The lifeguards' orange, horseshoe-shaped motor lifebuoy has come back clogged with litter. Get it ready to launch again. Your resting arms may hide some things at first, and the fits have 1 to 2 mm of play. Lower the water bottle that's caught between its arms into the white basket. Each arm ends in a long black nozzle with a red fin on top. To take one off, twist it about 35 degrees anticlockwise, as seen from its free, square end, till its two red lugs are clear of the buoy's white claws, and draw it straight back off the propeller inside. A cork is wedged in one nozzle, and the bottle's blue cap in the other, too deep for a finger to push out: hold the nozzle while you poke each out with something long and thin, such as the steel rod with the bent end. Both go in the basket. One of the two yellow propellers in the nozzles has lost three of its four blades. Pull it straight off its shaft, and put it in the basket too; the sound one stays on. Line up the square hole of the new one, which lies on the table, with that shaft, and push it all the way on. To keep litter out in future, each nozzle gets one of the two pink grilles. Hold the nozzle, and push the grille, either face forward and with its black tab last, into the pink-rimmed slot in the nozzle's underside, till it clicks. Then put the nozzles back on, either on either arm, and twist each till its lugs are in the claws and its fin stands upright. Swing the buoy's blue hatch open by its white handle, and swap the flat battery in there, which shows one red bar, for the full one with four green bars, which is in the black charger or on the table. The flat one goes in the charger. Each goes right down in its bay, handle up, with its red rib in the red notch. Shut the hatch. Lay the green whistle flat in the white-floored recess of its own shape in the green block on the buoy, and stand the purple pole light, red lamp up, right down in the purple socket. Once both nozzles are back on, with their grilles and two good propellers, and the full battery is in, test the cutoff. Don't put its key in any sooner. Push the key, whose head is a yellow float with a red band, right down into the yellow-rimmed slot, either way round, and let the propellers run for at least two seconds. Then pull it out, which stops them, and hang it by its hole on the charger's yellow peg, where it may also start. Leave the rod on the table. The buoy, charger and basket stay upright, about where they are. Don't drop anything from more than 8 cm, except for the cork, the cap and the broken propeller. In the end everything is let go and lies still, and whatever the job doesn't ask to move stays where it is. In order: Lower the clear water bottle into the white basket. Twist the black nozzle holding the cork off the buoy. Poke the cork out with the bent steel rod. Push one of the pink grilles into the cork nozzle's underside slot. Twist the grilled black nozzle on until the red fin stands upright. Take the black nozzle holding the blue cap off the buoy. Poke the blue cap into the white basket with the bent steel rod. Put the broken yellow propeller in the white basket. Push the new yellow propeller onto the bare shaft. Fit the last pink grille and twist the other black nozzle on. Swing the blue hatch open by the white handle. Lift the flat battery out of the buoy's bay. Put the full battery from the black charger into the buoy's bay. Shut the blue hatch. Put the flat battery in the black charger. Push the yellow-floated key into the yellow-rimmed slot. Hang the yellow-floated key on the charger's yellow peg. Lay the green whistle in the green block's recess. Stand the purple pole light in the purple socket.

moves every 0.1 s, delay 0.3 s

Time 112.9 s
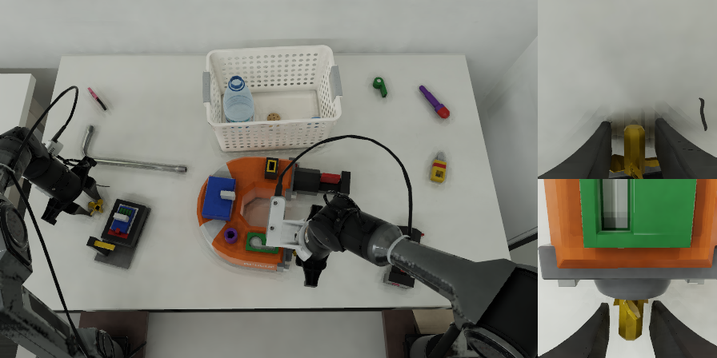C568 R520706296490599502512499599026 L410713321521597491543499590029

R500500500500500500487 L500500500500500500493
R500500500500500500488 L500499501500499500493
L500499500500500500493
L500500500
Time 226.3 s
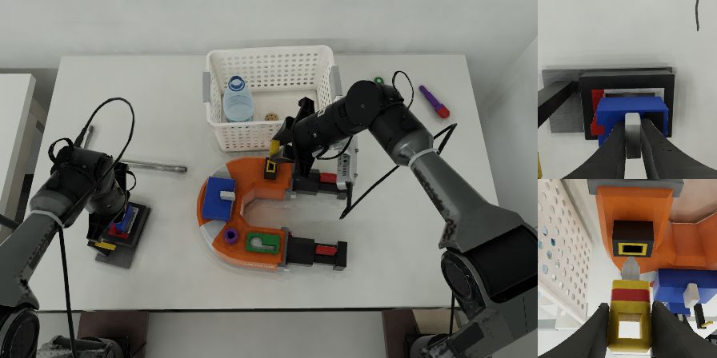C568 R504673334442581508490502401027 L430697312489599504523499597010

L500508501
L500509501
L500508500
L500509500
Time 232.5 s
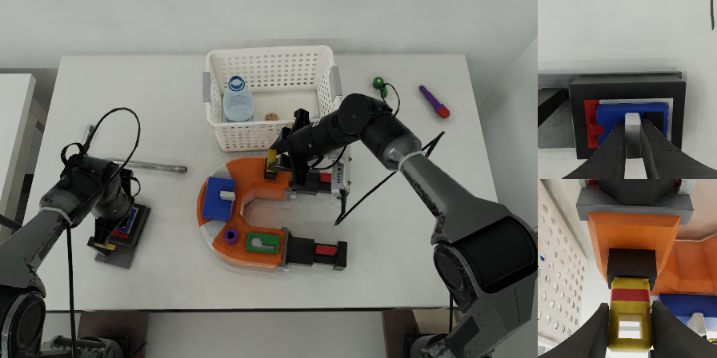C568 R503683334442581507492502400027 L430704312489599504523499597010

hold
hold
hold
hold
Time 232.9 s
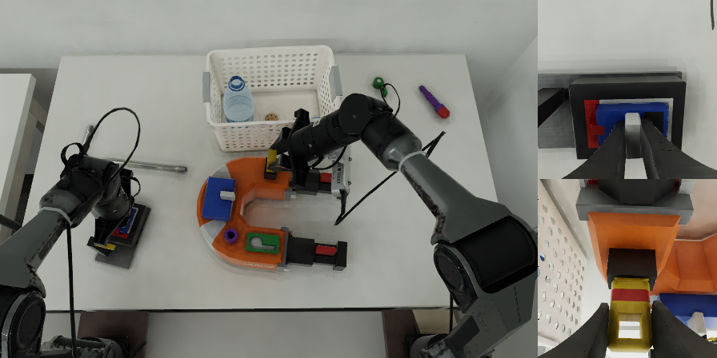C568 R503683334442581507491502400027 L430704312489599504523499597010

hold
hold
hold
hold
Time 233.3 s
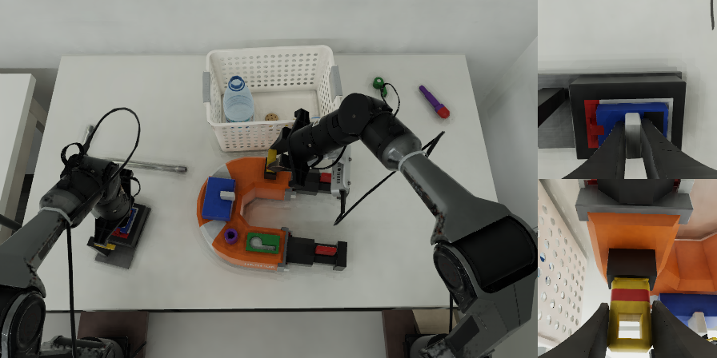C568 R503683334442581507491501400027 L430704312489599504523499597010

hold
hold
hold
hold
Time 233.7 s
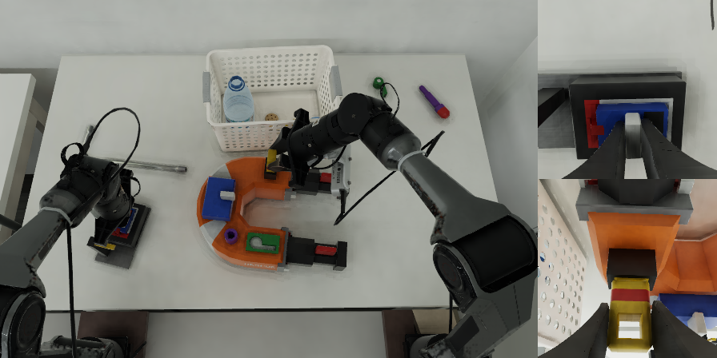C568 R503683334442581506491502400027 L430704312489599504523499597010

hold
hold
hold
hold
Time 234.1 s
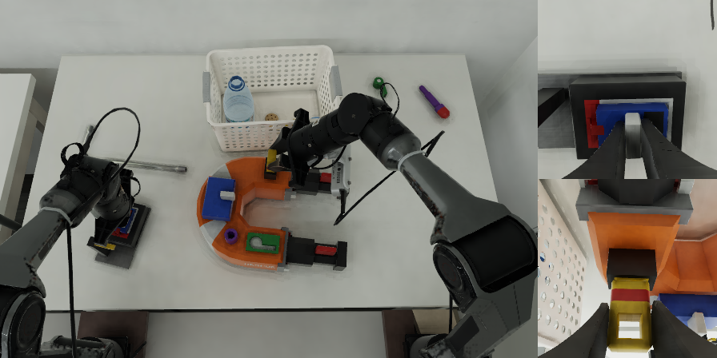C568 R503683334442581506491502400027 L430704312489599504523499597010

hold
hold
hold
hold
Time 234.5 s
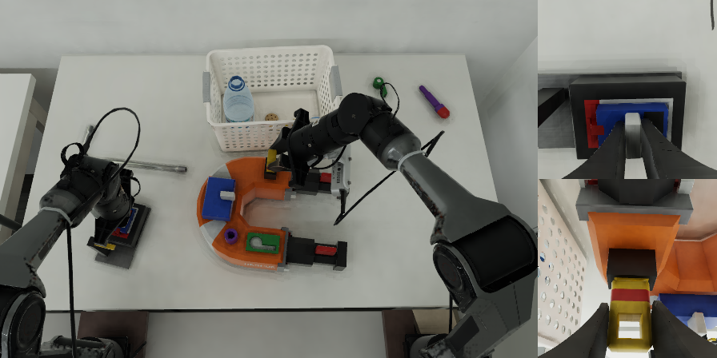C568 R503683334442581506491502400027 L430704312489599504523499597010

hold
hold
hold
hold
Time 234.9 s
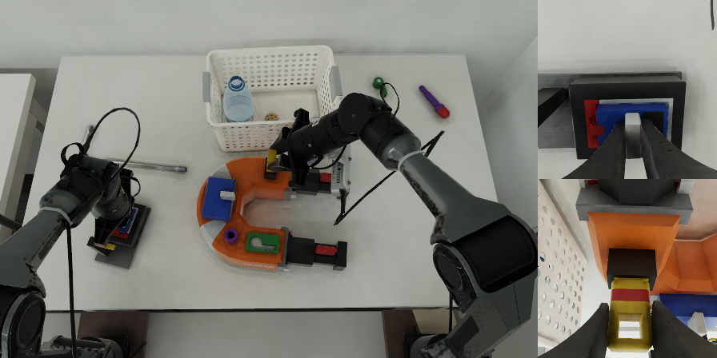C568 R503683334442581506491502400027 L430704312489599504523499597010

hold
hold
hold
hold
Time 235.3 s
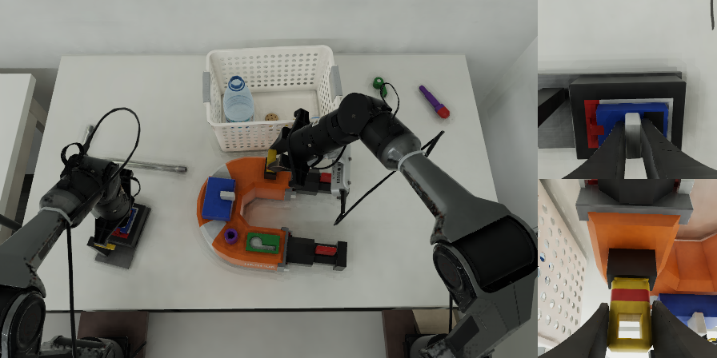C568 R503683334442581506491502400027 L430704312489599504523499597010

hold
hold
hold
hold
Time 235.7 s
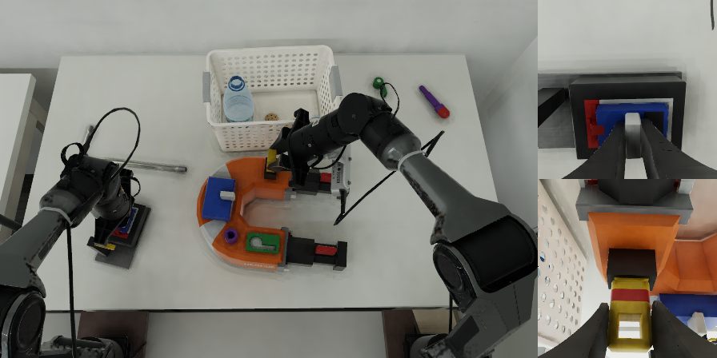C568 R503683334442581506491502400027 L430704312489599504523499597010

hold
hold
hold
hold
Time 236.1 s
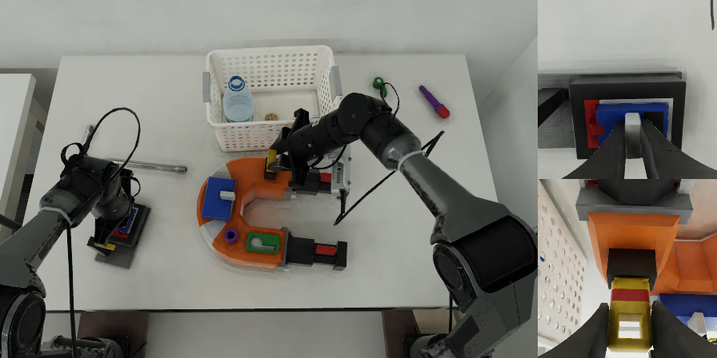C568 R503683334442581506491502400027 L430704312489599504523499597010

hold
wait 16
R500500500500500501518 L500500500500500500517
R500500500500500501518 L501499499500500500517
R500500500500501501512 L501499499500500500512
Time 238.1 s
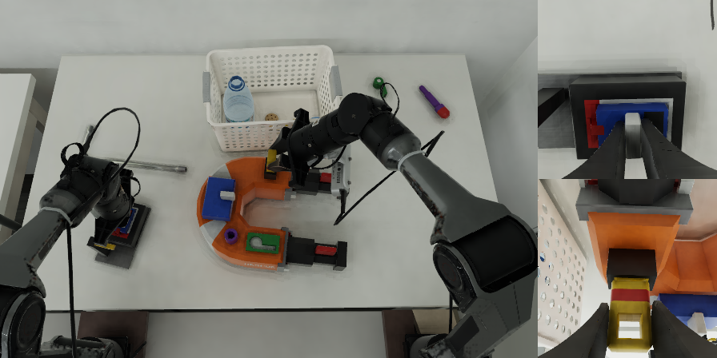C568 R503683334442581506491502400027 L430704312489599504523499597010

R500498500 L500499497
R504492500 L501493497
R508486499 L502487497
R515475497503497501500 L503471496503503499500
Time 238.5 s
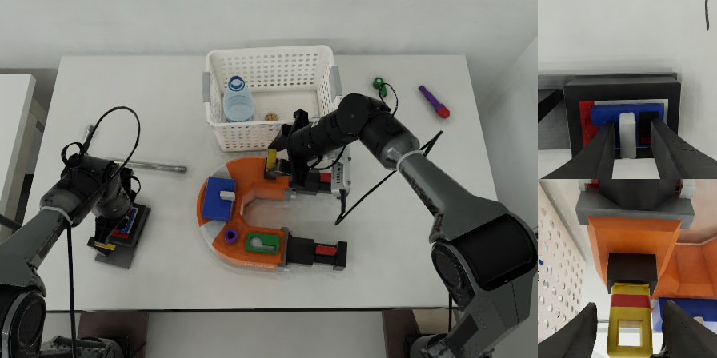C568 R503684334443582506492502400043 L430704313489599505523498597025

R520466495506492500500 L504456497506506499500
R516471495516479499500 L503445497515515499500
R509479497524468498500 L501441497522522499500
R503487498530462498500 L493441494528525502500
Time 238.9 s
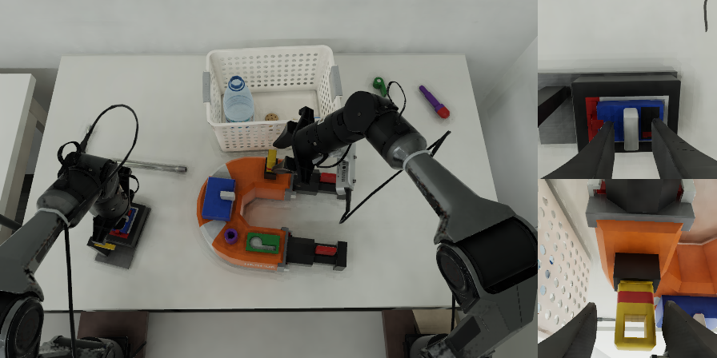C568 R507680334442581507493504400043 L430698312489599507524496597025

R501490498531460498500 L485443490530524505500
R500490498532459498500 L471446486531519512500
R499492497532460498500 L461447486532516517500
R499494497532460499500 L450456483527509524500
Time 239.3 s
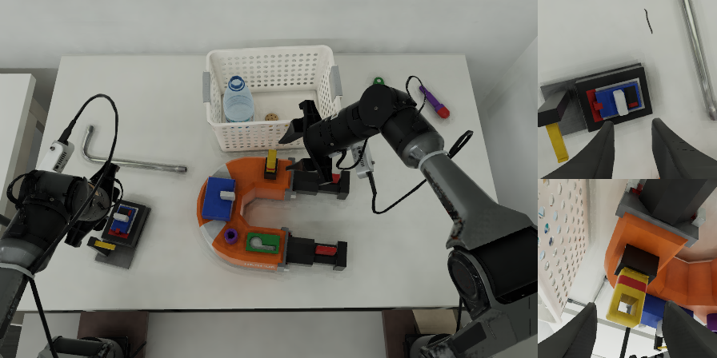C568 R510676334442581507532531410043 L427680309492594534546473584025

R499494498532460499500 L442463481522503529500
R499494500533461499500 L436477480512498530500
R498493500533461499500 L432486479504495531500
R498494500533461499500 L436497482496495525500
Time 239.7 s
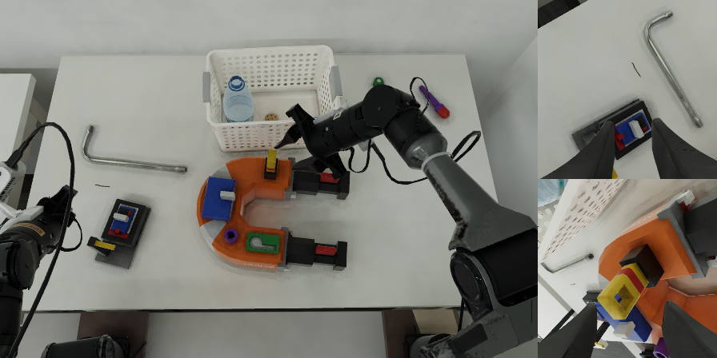C568 R510676333440580506567554450043 L411668299478578558561465571025

R499493500533461499500 L439506485491496520500
R499494500533462500500 L451508492490498514500
R498494500533462500500 L460509497492500510500
R498494500533462500500 L471503502496500507500
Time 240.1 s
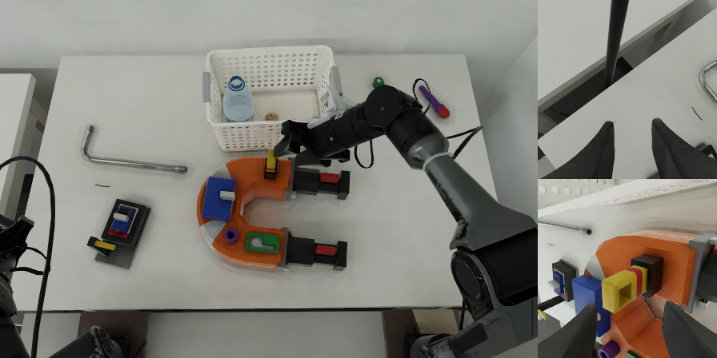C568 R510676334438579505579561507043 L391669288454573550562487577025

R498494500534462499500 L478499505499501506500
R497495500534462499500 L485494508502501505500
R497496500533463500500 L488491510504501505500
R496496500531466500500 L490490511505501505500
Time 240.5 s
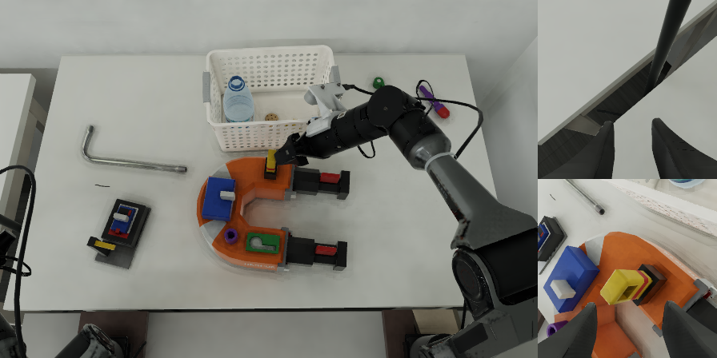C568 R510676334437577505563548561043 L383675284451578540562499578025

R495497500528469500500 L490489511505501505500
R495497500523475501500 L491490511506500505500
R495497500518479501500 L491490511506500504500
R495497499512485502500 L492490509505500504500
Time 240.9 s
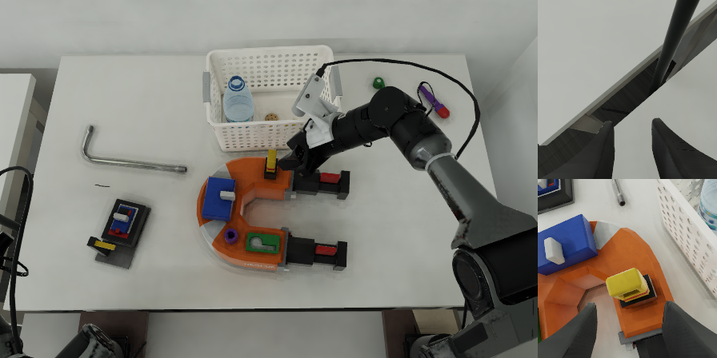C568 R509676335436576506530518594043 L382675284451578539563500578025

R495497499507490502500 L495493506503500503500
R496497499503496503500 L497494504
R496497499500499503500 L498496502
R496497499498500503500 L499497501
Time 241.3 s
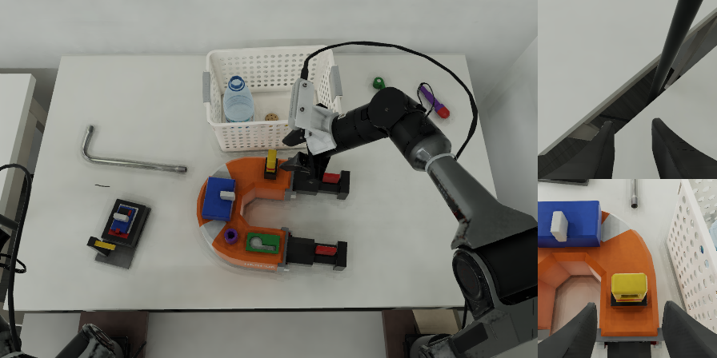C568 R509676335435576506509500600043 L381674286449575542563499578025

R496497498498501503500
R496497498498501503500
R497497499498501503500
R498499499
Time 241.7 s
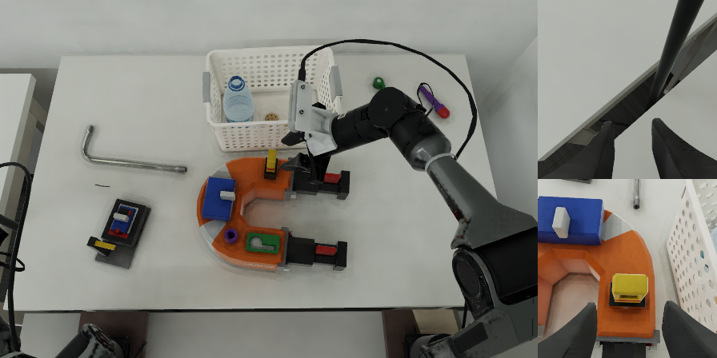C568 R509676335435575506508498600043 L380673287448574543563499578025

hold
hold
hold
hold
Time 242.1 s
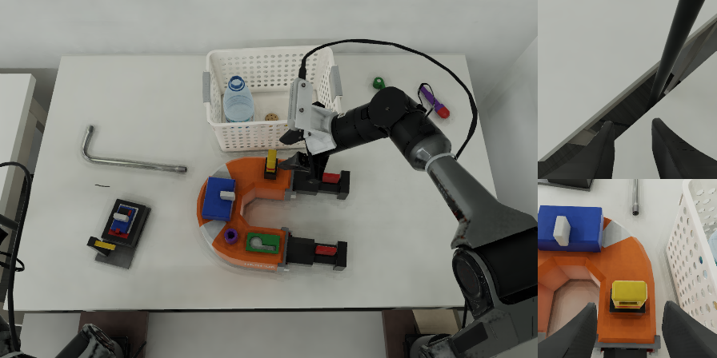C568 R508675335433574507509499600043 L380673287448574543563499578025

hold
hold
hold
hold
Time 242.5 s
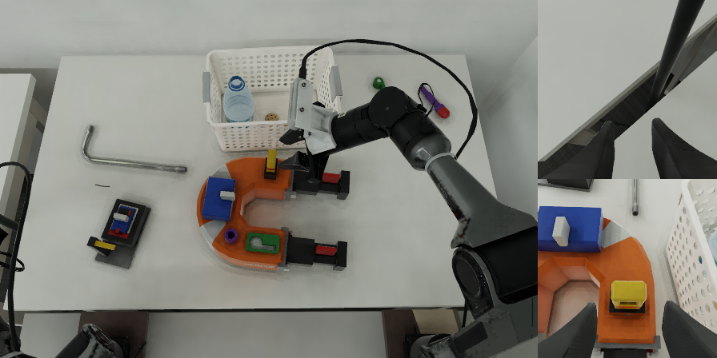C568 R508675335433574506509500600043 L380673287448574543563499578025

hold
hold
hold
hold
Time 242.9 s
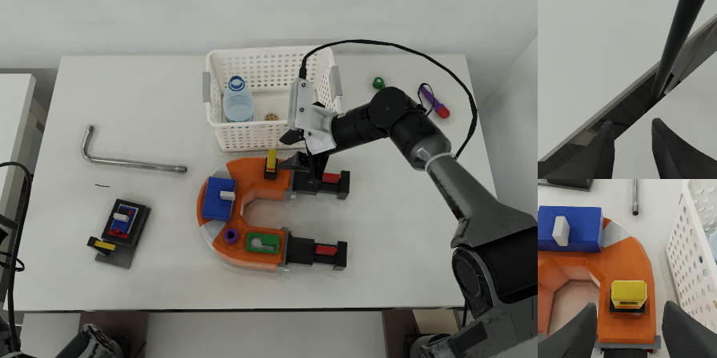C568 R508676335433574506509500600043 L380673287448574543563499578025

hold
R497504500
R494507500499499501500
R489512501
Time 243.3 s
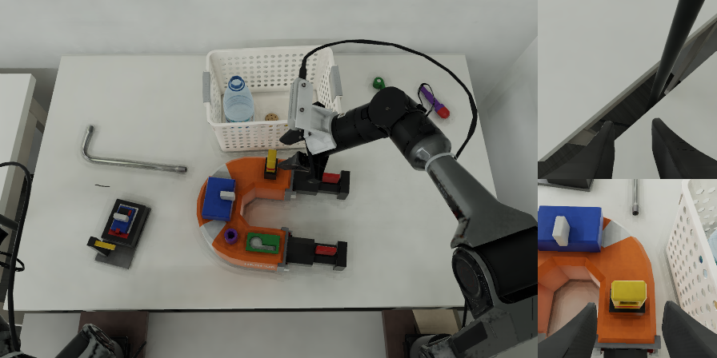C568 R508676335433574506509500600043 L380673287448574543563499578025

R485515502
R484515502
R484512501
R488508500
